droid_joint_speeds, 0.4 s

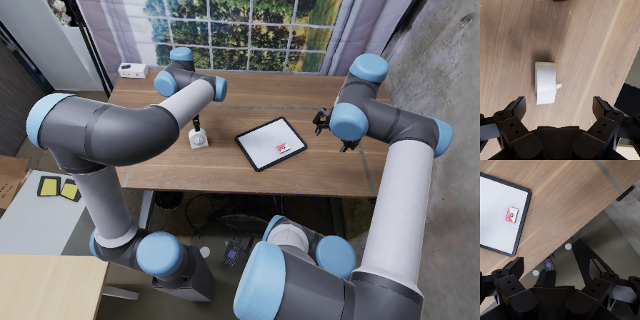R joints -205 -118 116 -90 -90 18, 332 -255 325, 3 -2 -100, -69 -73 -1, 85. L joints -194 -72 98 -103 -97 58, 536 219 145, -25 -7 -97, -92 -31 25, 85. Camera -150 33 981, 52 0 -85, 2 -100 2

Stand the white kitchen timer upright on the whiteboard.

[0.00, 0.00, 0.00, 0.00, 0.00, 0.00, 0.00, -0.01, 0.00, 0.00, 0.00, 0.01, 0.00, 0.00]
